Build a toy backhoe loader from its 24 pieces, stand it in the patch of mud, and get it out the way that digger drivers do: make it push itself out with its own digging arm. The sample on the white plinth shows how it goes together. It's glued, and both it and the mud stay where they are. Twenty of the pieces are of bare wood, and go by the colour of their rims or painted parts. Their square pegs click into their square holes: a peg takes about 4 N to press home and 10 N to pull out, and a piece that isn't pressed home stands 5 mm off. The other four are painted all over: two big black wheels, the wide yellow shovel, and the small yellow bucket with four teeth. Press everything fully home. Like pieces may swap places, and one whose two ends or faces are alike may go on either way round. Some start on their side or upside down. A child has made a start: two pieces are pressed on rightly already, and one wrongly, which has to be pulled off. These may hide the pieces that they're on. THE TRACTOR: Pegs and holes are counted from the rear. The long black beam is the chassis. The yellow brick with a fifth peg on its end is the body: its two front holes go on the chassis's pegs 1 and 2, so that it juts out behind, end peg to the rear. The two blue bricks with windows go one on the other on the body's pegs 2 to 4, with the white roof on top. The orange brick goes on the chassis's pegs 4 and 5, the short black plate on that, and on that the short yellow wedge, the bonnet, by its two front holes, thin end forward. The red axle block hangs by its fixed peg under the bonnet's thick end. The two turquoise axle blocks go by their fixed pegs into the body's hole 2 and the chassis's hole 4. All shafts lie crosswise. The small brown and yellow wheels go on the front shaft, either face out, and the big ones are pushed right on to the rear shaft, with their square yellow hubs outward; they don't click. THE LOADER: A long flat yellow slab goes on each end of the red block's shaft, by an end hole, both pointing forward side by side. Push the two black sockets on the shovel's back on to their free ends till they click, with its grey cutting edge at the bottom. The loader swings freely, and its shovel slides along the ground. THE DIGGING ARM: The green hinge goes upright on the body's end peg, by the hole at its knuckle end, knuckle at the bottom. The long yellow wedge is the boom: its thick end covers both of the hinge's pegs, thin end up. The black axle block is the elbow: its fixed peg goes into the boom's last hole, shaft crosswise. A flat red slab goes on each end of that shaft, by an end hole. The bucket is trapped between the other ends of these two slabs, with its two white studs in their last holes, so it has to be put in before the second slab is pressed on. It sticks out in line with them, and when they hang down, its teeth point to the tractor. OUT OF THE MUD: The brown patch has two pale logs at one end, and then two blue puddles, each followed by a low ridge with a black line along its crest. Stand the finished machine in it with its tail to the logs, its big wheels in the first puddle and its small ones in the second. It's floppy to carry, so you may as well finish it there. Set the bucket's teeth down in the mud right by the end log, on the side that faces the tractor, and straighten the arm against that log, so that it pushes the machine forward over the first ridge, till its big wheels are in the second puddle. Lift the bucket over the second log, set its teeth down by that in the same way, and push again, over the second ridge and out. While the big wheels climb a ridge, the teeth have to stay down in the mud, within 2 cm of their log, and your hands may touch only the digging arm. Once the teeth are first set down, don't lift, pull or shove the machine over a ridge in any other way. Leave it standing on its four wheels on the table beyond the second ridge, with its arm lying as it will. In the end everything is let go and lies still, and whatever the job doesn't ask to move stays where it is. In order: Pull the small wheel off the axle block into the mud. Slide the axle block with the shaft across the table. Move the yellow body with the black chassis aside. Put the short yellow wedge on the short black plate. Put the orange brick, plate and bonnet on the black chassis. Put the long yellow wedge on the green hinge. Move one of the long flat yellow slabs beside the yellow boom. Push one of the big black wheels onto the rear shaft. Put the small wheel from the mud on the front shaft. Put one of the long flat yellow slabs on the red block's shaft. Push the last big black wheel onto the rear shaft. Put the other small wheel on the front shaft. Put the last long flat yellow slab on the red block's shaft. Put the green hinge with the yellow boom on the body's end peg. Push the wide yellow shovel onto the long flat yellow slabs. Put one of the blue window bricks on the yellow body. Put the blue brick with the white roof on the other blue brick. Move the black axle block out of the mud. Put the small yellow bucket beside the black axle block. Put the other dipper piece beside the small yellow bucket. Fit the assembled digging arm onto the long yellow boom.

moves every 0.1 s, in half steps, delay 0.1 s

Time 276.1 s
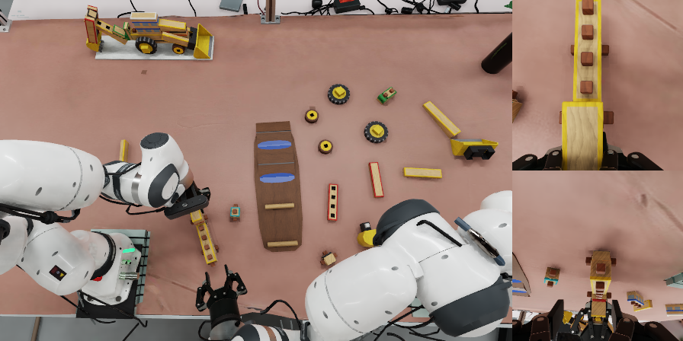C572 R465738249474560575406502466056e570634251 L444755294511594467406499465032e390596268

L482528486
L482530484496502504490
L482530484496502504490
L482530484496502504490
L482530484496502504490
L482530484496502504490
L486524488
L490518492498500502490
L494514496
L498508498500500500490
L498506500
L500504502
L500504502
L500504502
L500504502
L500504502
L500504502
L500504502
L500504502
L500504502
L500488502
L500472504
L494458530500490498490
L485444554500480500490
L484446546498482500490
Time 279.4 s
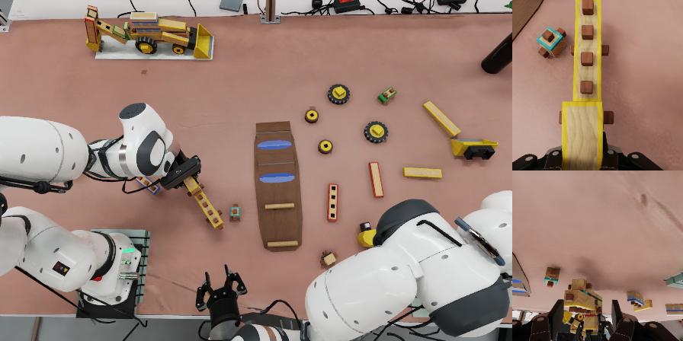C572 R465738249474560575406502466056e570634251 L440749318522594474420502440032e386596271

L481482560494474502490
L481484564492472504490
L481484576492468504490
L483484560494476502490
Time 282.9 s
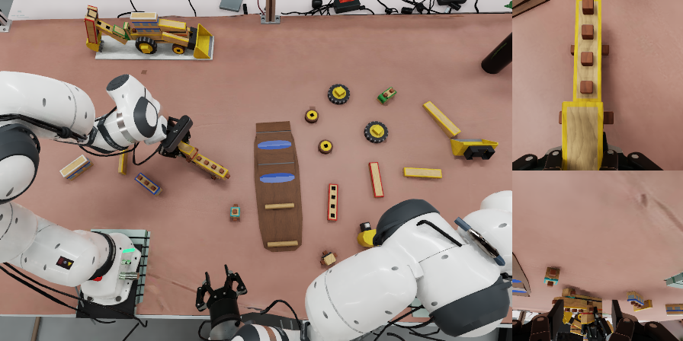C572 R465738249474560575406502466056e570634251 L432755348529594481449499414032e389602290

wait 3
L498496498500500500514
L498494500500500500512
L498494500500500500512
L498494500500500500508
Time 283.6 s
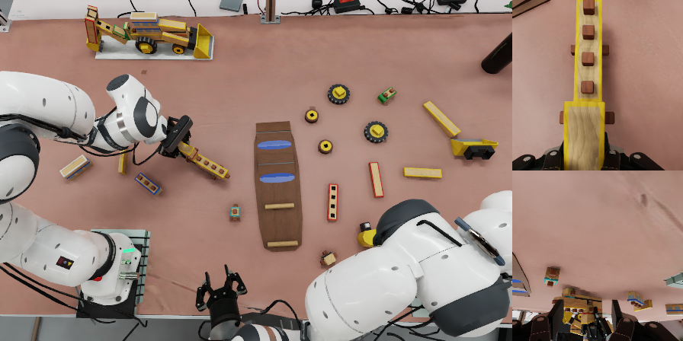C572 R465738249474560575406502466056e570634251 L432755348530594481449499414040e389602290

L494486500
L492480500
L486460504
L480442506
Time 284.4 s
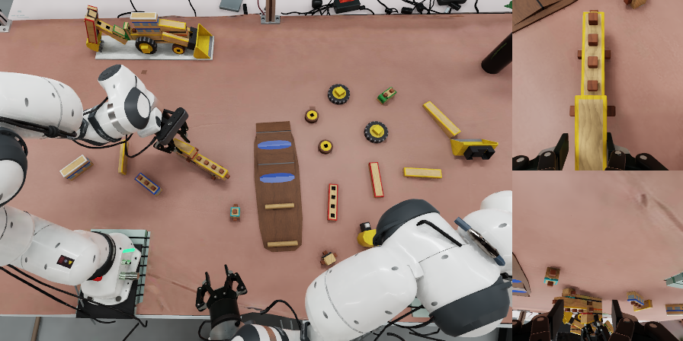C572 R465738249474560575406502466056e570634251 L431748351532593480448500415044e387600286

L484432492498484510500
L486436492494474514500
L486440490490464518509
L484442490488456518509
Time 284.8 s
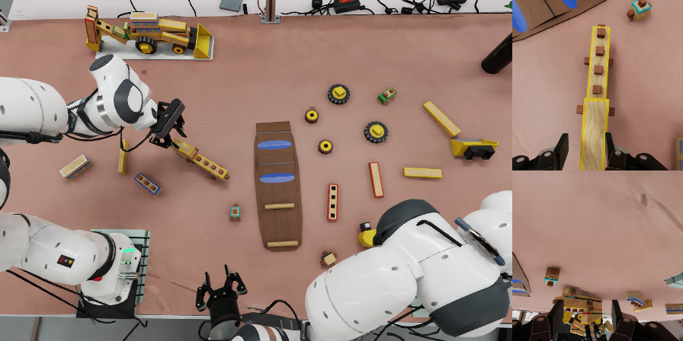C572 R465738249474560575406502466056e570634251 L430739352532593481453498412044e384598280

L486446492488452520509
L484448492488448520500
L484454492488448520500
L486460492490448520500
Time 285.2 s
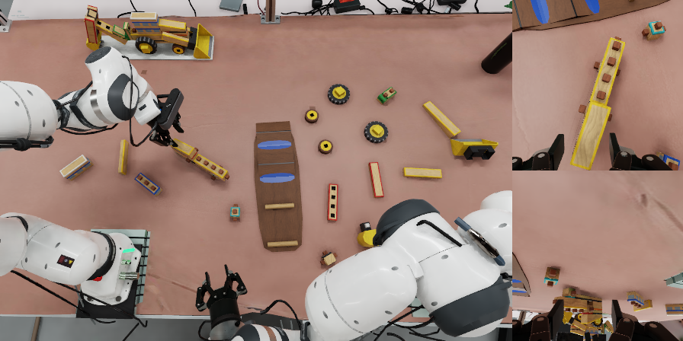C572 R465738249474560575406502466056e570634251 L430732351530594481477487403053e382596274

L486464492490448520500
L486466492490448522500
L486470492490448522500
L486470492490448520500
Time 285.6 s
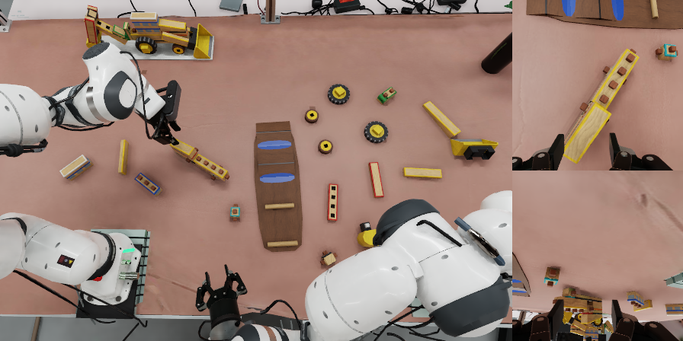C572 R465738249474560575406502466056e570634251 L430728351528594482501481402053e381596271

L488472494490446520500
L486472494490446520500
L486474494490446520500
L486474496492448520500
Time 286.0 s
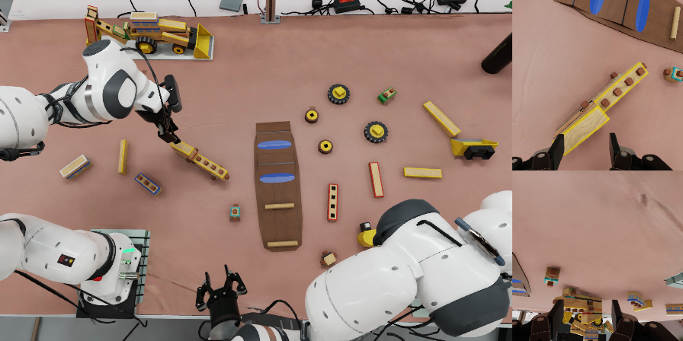C572 R465738249474560575406502466056e570634251 L431725350526595482531474409053e380595269

L486476496492448520500
L486478496492446520500
L486478494494446520500
L486480494494446522500
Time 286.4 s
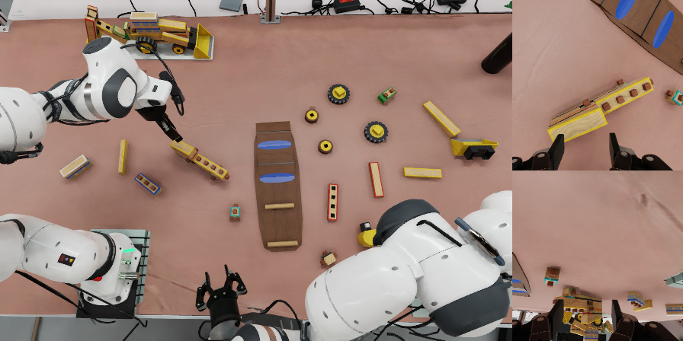C572 R465738249474560575406502466056e570634251 L431723350525595483556472422053e380595267

L486480494494446520500
L484482494494446520500
L484484496494446520500
L484486496494446520500
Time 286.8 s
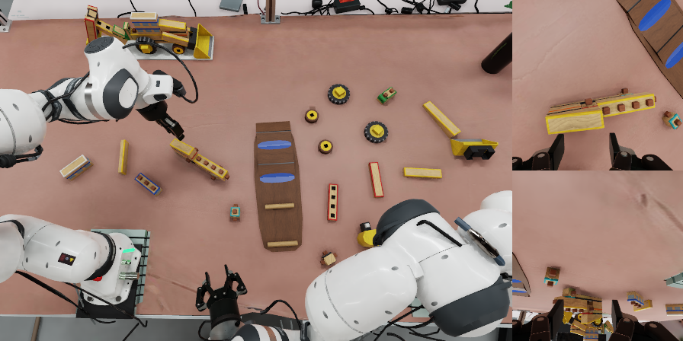C572 R465738249474560575406502466056e570634251 L432722350523596484576472441053e380595266

L484486496496446520500
L484486496496446520500
L484488496496446520500
L484488498498444518500
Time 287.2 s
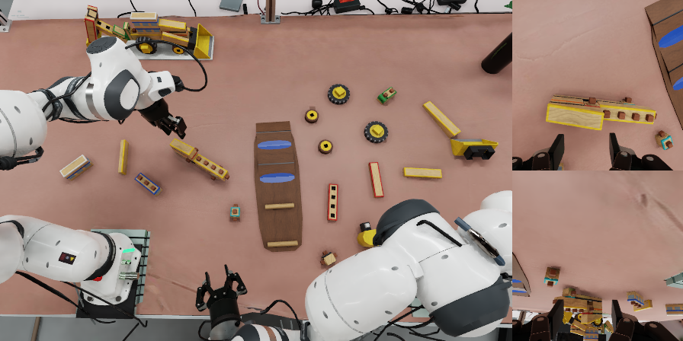C572 R465738249474560575406502466056e570634251 L432722350521597485590475465053e381595265

L484490498498444518500
L484492498498446518500
L484494498500446518500
L484498498500444518500e508500472
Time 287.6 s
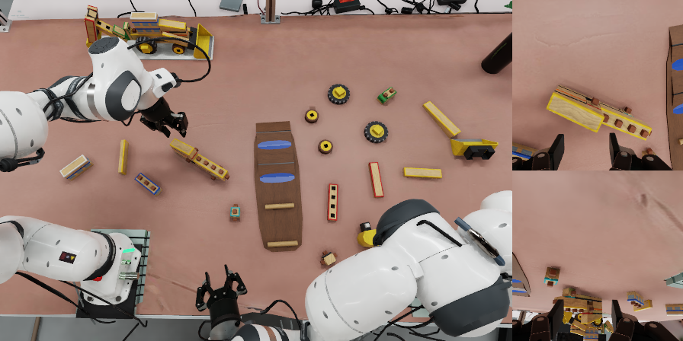C572 R465738249474560575406502466056e570634251 L432722349519597485598480492053e381595265

L484500498502444518500e508500472
L482502500502444518500
L484504500502444518500
L484506500504444518500
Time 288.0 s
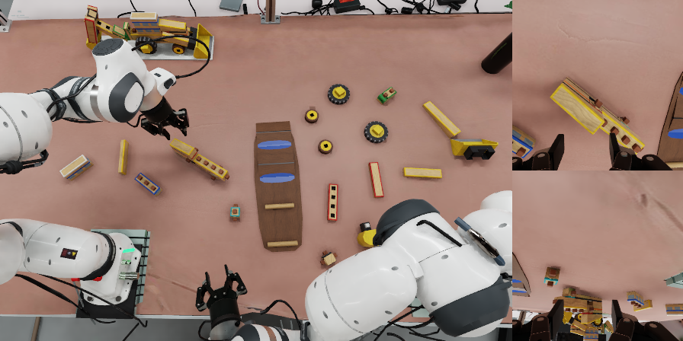C572 R465738249474560575406502466056e570634251 L433723349517598486597486519053e382595264

L484508500504444518500
L482512500504444518500
L482516502504444516500
L480518502504444516500
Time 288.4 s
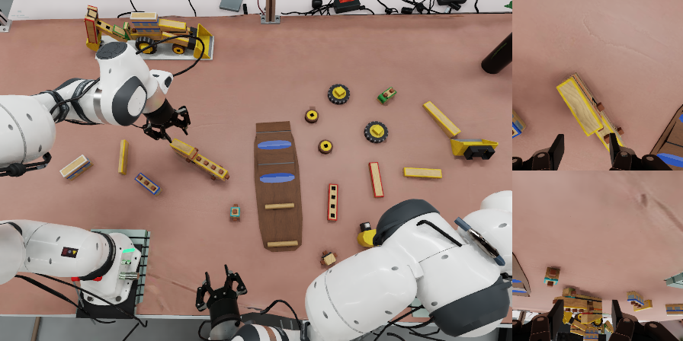C572 R465738249474560575406502466056e570634251 L433724349515598487590491543053e383595264

L482524504504444516500
L484530504504444516500
L486536504506446516500
L488540504504450514500
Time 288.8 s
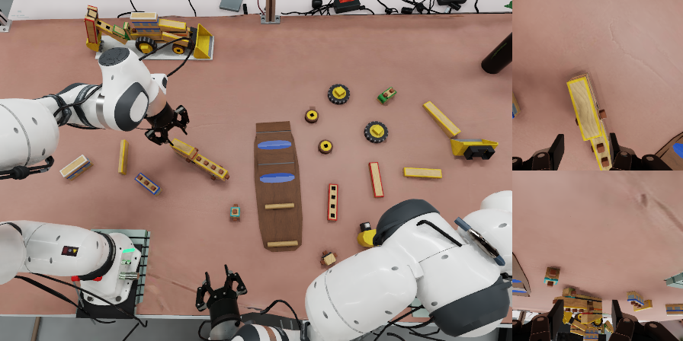C572 R465738249474560575406502466056e570634251 L433727349514599490573497568053e384595264

L488544504504458512500
L490544506504466512500
L490538508504476510500
L492532508504484508500
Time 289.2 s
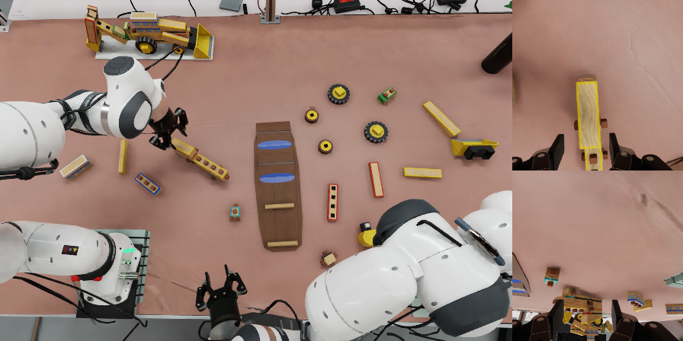C572 R465738249474560575406502466056e570634251 L432732348512599492558500582053e385596266

L492530510504490506500
L492528508504492506500
L492526508506494508500
L492524506506496508500
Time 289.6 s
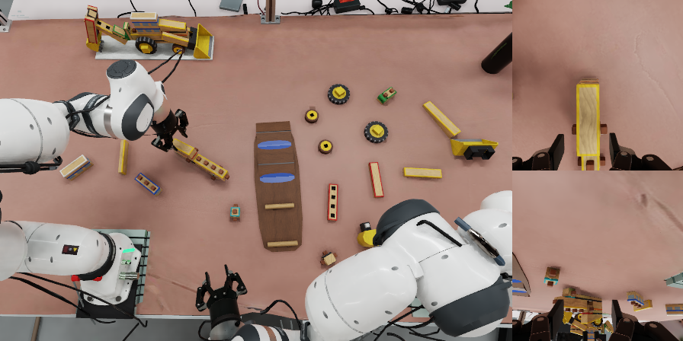C572 R465738249474560575406502466056e570634251 L432734348512599492554500584053e385596269

L494524506506496506500
L494520506506496506500
L492516506504496506500
L494512506504496506500
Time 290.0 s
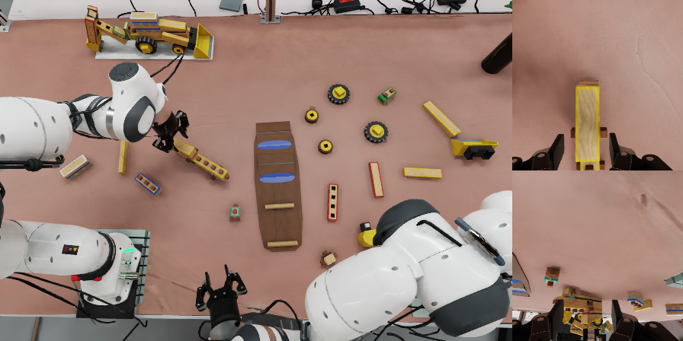C572 R465738249474560575406502466056e570634251 L432737349511599492554500584053e385596270

L494510506506496506500
L494508506506498506500
L494508506506498506500
L496508504504498504500
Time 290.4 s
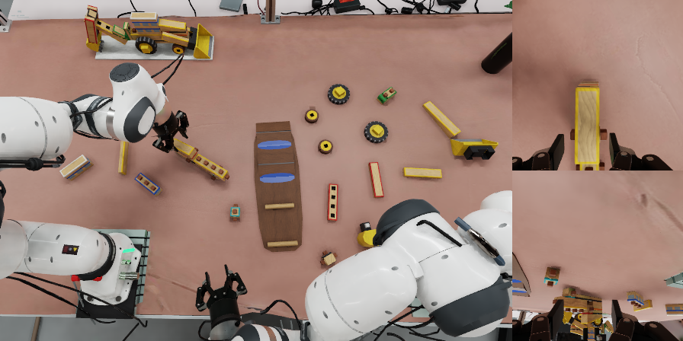C572 R465738249474560575406502466056e570634251 L432737349511599493553500585053e385596271

L498506502
L498504500
hold
hold
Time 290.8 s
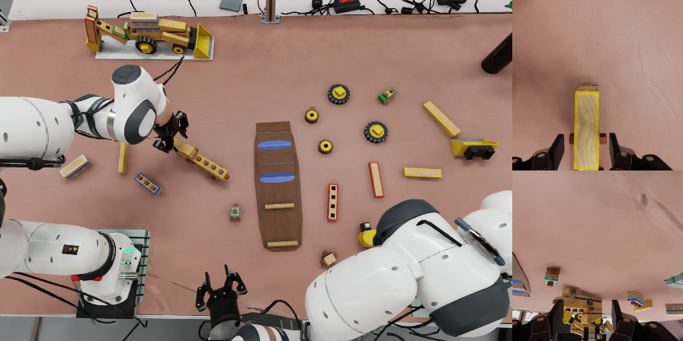C572 R465738249474560575406502466056e570634251 L431738349509599494552500585053e385596271

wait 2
L502508498
L502516498
L506534496500502500500
L508548494
L510556492
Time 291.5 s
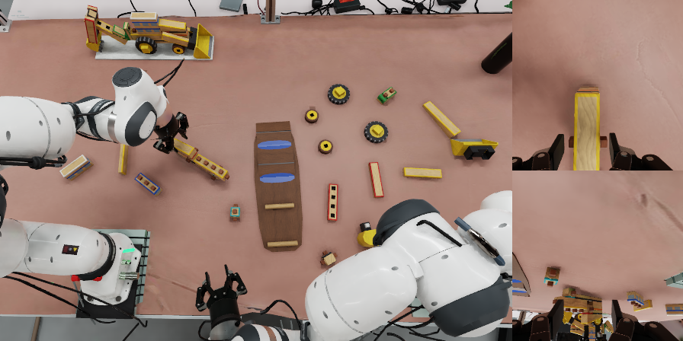C572 R465738249474560575406502466056e570634251 L431739349509600495553499585053e386596272

L512556492498502500500
L510550494
L510540496
L508530498
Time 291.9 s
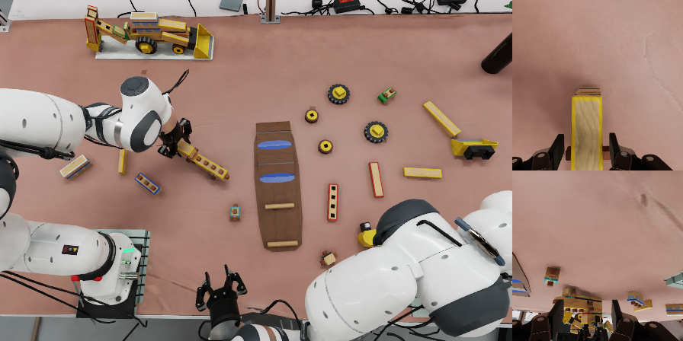C572 R465738249474560575406502466056e570634251 L432748348508600495554500584053e386598280

L506524500
L506518500
L504516502
L504516502
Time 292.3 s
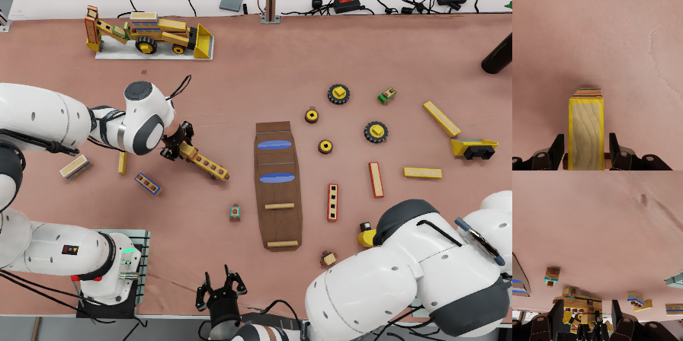C572 R465738249474560575406502466056e570634251 L432752348508600495554500584053e387599285

L504514502
L504512502
L502508502
L502504504
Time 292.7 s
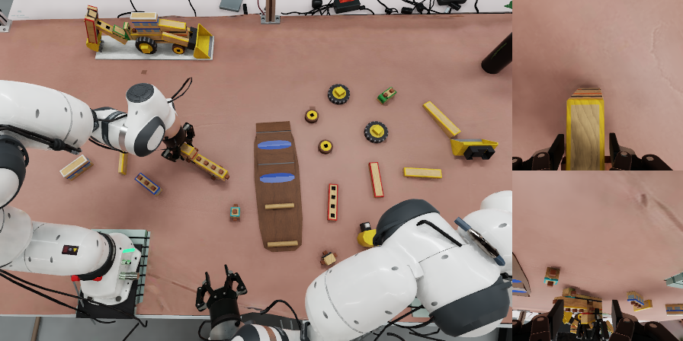C572 R465738249474560575406502466056e570634251 L433754347508600495554500584053e387600286

L500502504
L500502504
L500500504
L500502504
L500500504
L502500504
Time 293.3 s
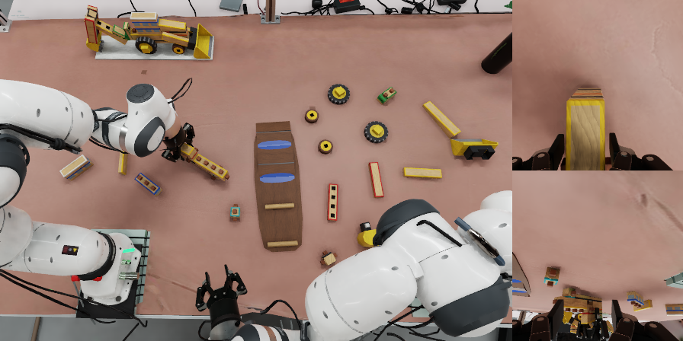C572 R465738249474560575406502466056e570634251 L433754347508600495554500584053e387600287

L502500504
hold
hold
L500500500500502500460
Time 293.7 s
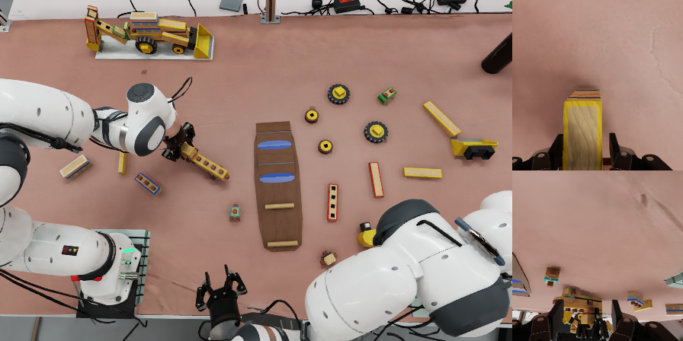C572 R465738249474560575406502466056e570634251 L433754348509599495554500584053e387600287

L500500498500502500460
L500500498500502500460
L500500498500502500463
L500500498500502500468
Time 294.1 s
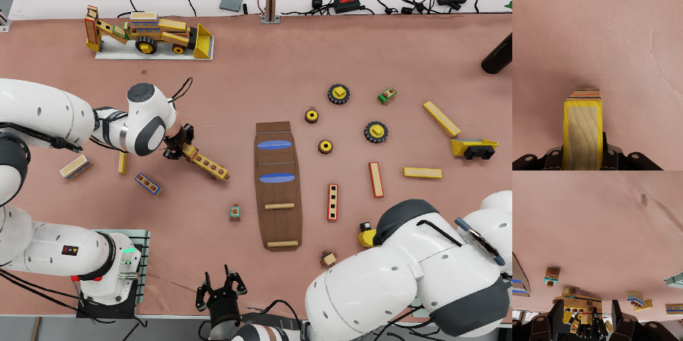C572 R465738249474560575406502466056e570634251 L433754348509599495554500584032e387600288

L500500498500502500468
L500500498500502500468
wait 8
L500482498
L500466498
L506454494500512500490
L512442490502522500490
